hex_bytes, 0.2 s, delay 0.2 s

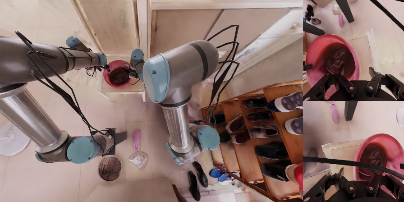R -145 820 441, -26 96 5, -94 -27 19, 87. L -381 818 485, 27 96 -6, -94 28 19, 87. Camera 1320, 4 97 25, 100 -4 0

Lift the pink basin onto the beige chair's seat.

7FE80077280080080001880B802778800800800007
